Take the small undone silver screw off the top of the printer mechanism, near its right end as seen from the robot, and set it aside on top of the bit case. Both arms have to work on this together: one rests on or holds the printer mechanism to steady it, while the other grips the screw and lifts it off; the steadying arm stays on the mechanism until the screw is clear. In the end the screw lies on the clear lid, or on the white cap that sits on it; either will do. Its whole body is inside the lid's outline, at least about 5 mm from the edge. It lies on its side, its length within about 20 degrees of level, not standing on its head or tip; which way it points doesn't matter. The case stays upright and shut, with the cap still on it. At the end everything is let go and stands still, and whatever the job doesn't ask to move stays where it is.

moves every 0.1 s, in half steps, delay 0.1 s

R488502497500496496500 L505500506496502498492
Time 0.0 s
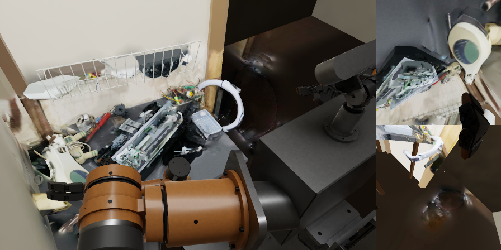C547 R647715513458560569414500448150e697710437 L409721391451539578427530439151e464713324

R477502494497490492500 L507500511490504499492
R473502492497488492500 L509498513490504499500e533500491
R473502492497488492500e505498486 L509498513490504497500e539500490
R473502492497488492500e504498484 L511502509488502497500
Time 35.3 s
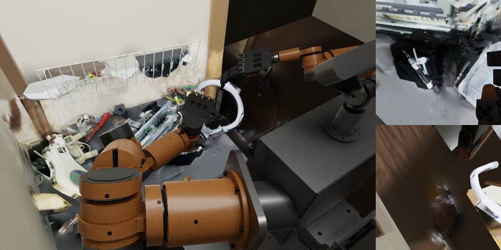C547 R576717513525597498568481429150e697671507 L522746483504600502466499594013e457680374

Re502490504 L510510499
L508512499
L508510499498502500500
L506510499
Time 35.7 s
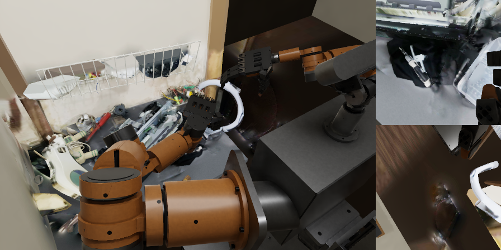C547 R576717513525597498568481429150e698671508 L524748483504600502467500594013e460681374

L504506502
L504506500
L504508500
L504508500
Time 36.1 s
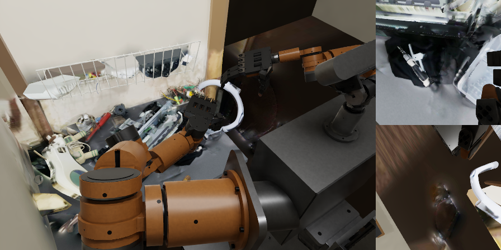C547 R576717513525597498568481429150e698670508 L525749483505600502468500595013e462682374

L504506500
L504506500
L502506500e507512491
L502504500e505512491
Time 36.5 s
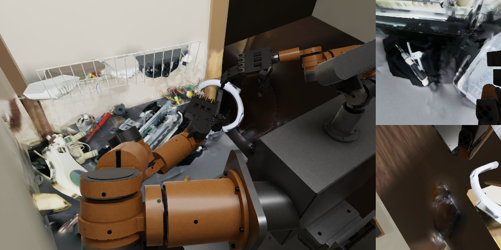C547 R576717513525597498568481429150e698670508 L526750483504600502468500595013e464682373

L502506498
L502504498
L502504500
L502506500
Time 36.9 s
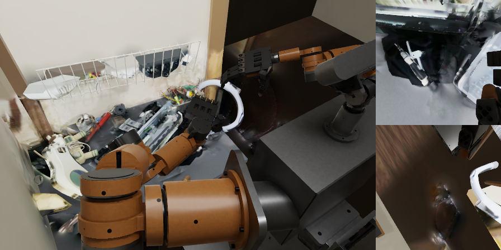C547 R576717513525597498568481429150e698670508 L526751483505600502468500595013e465684372

L502506500
L502504500
L502504500
L502506500
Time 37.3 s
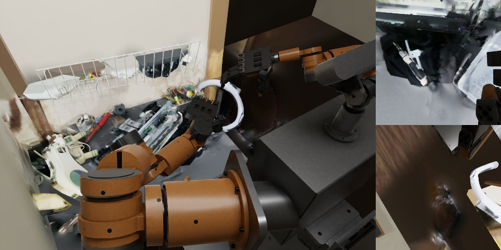C547 R576717513525597498568481429150e698670508 L527752483505600502468500595013e467684372

L502506500
hold
hold
hold
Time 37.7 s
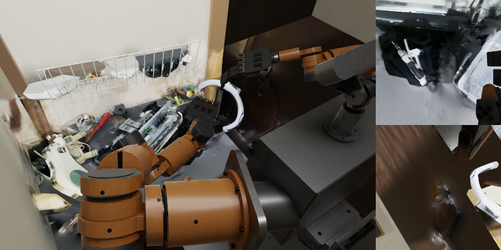C547 R576717513525597498568481429150e698670508 L527753483505600502468500595013e469684371

hold
L500500500500500500513
L500498500500500500513
hold
L500498500
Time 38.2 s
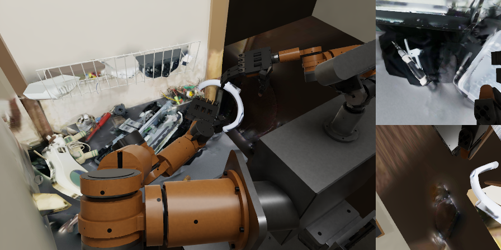C547 R576717513525597498568481429150e698670508 L527753483504600501468500595026e468684371

L500496500
L500494500
L500488500
L500482500
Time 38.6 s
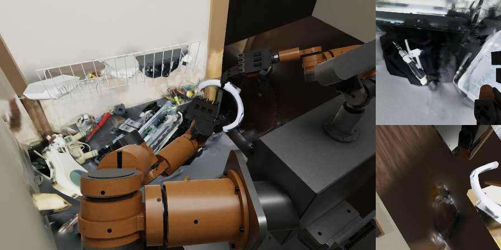C547 R576717513525597498568481429150e698670508 L527752483504600501468500595026e468684371

L500476500
L498472498
L498470498
L498470498
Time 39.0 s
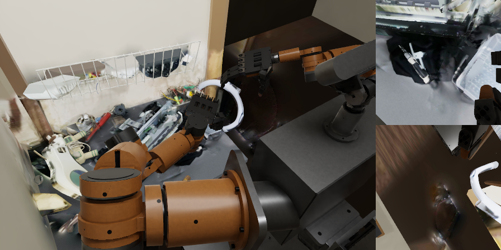C547 R576717513525597498568481429150e698670508 L527747483504600501468500595026e462682373

L500478500
L498480498
L495476494
L493474493
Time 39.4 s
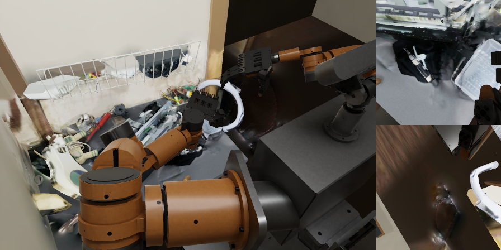C547 R576717513525597498568481429150e698670508 L526742482505600501468500595026e457679375

L493472493
L495478494500498500500
L493480491500496500511e482500498
L491480485500498500511
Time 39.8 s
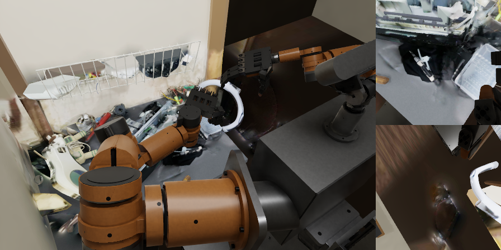C547 R576717513525597498568481429150e698670508 L525737481505600502467500594026e453676376

L489480485500498500500
L489480485500496500500
L489480485
L489480485498498500500
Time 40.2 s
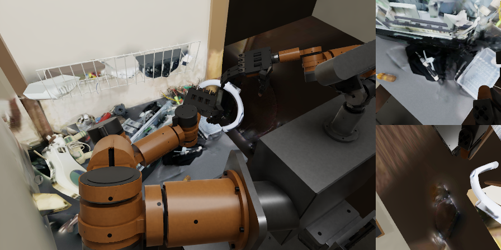C547 R576717513525597498568481429150e698670508 L522732478505600502464500593037e447675376

L491484489
L493484489500498502509
L489482485500496502509e483504494
L488480483e481506492
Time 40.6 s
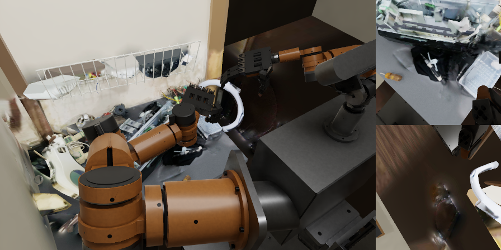C547 R576717513525597498568481429150e698670508 L520729476504600502462500593043e444674376

L488482483500498498500
L488482483500496500500
L488482481
L491482485498498500500
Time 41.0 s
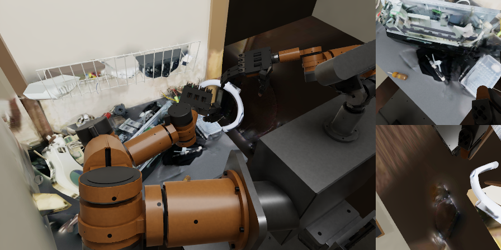C547 R576717513525597498568481429150e698670508 L517724472504600503459499591046e440674375

L493492493
L500500496e498506496
L502502496
L502502496
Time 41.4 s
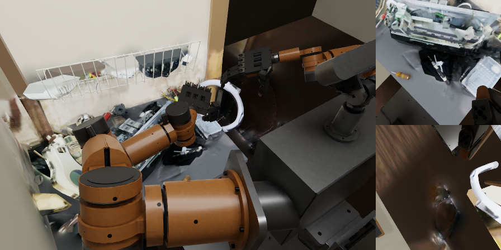C547 R576717513525597498568481429150e698670508 L516722471504600502458500591046e439673375

hold
hold
hold
hold
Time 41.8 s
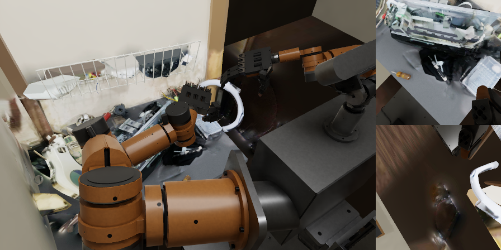C547 R576717513525597498568481429150e698670508 L516722471504600502459500591046e439674375

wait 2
R490504497500498500500 L492502503502494500500
R479506492 L486506505502488500500
R475508488500496500500 L486508503502488500500
R475508488 L486506505502488502500
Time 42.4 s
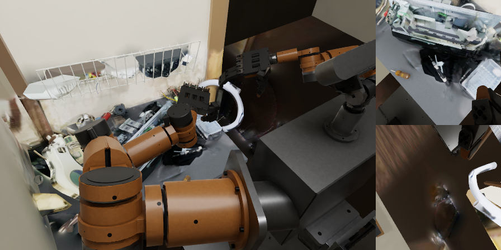C547 R573718512525597499569481430150e695671508 L514723472504600503453499588046e440676374

R475508488 L486506505502488502500
R485504493 L492504503502494500500
R485504493500498500500 L492506503502494500494
R479506490500496500500 L486506505502488500494
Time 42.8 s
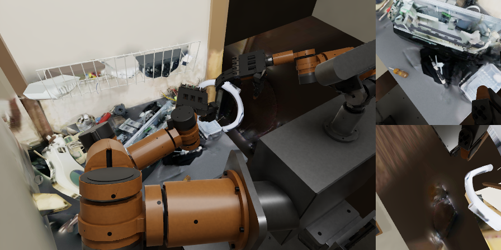C547 R569720510525597499570481431150e690674508 L512724473503600505447497585043e443678373

R475508488 L486506505502486500500
R475508490500498500500 L486506505502488502500
R475508488500496500500 L486508503502488502500
R485504491 L492504503500494500500
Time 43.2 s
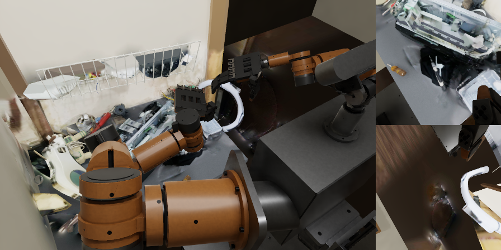C547 R564722508525597500571481432150e686675508 L508725474502600507439495579039e446681372

R485504493 L492504503500494500500
R477508492 L484504505502488500500
R475508488500498502500 L486508505502486500500
R475508488500496502500 L486508505502488500500
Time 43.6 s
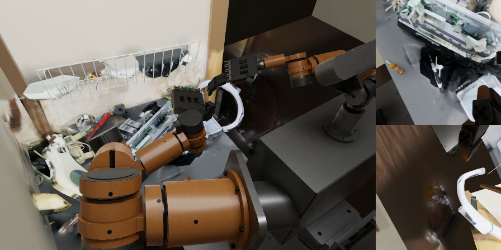C547 R561723507525597500572481433150e682676508 L506726475501600508435495575039e449682372

R475510488 L486506505502488500500
R485504493 L492504503502492502500
R485504491500498500500e484494503 L492504503502494502494
R479508490500496500500e478496504 L486506505502490500494
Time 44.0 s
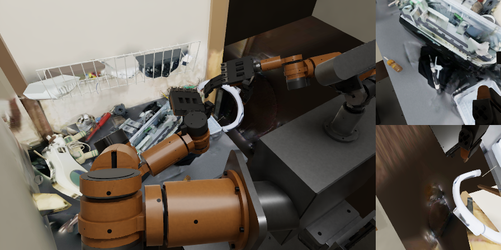C547 R556724504524597500573482434150e677678507 L503727476500599510428493569036e454684371

R477508492 L486506505502486500500
R475508488500498500500 L486506505502488500500
R475508488500496500500 L486506505502488500500
R485504493 L490504503500492502500
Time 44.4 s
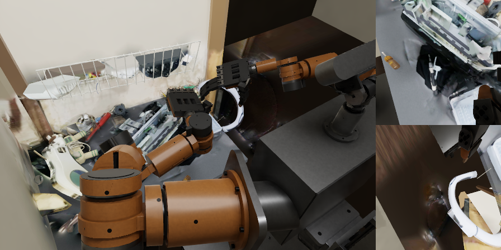C547 R551726502524597501575482436150e673679507 L500728477499599512422492562033e458685371

R485504493 L494504503500494500500
R479506490 L490506503502490500500
R479508490500498500500 L488506503502490502500
R481506492 L490506503500492500500
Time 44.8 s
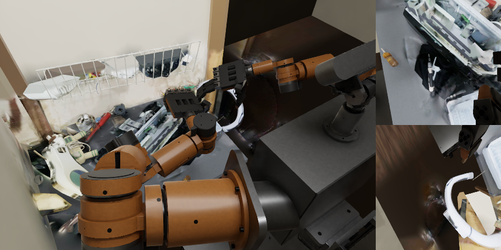C547 R547727500524597501575482437150e669680506 L497729478498599513418491557033e462685371

R481506492500498500500 L492506503500492500500
R483506492 L492504503502494500500
R489504493500498500500 L494502503502496500500
R489502495 L494506503500494500494
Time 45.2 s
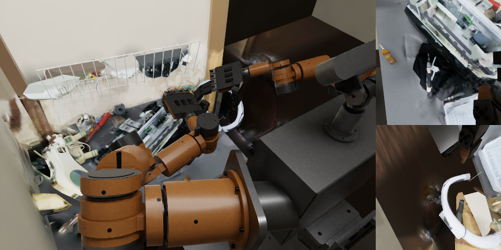C547 R543729499524597502576482438150e665680505 L495730479497599513415490552033e466685371

R487504495 L494508503500492500494
R489504495500498500500 L494508503500494500500
R489504495 L494508503500494500500
R492502497 L494506503
